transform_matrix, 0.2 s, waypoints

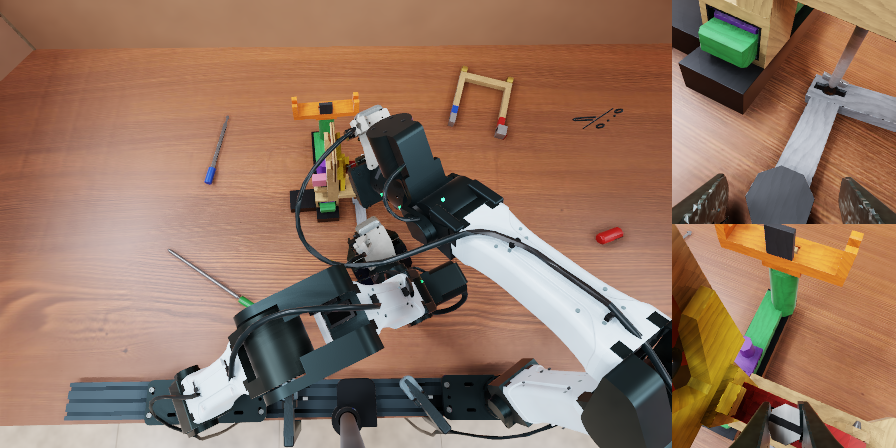R 371 -21 175, 63 31 -71, 44 -90 0, 15. L 286 -27 21, 81 33 -49, 45 -88 16, 55. Camera 62 30 787, 31 0 -95, -1 -100 0
right matrix: 0.633 0.443 0.635 0.371 0.317 -0.897 0.310 -0.021 0.706 0.005 -0.708 0.175; gripper: 0.015
left matrix: 0.377 0.453 0.808 0.286 0.351 -0.877 0.328 -0.027 0.858 0.160 -0.489 0.021; gripper: 0.055

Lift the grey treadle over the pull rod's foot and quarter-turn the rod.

right matrix: 0.633 0.442 0.635 0.371 0.315 -0.897 0.310 -0.021 0.707 0.004 -0.707 0.175; gripper: 0.000
left matrix: 0.388 0.452 0.803 0.286 0.344 -0.880 0.329 -0.025 0.855 0.149 -0.497 0.020; gripper: 0.056
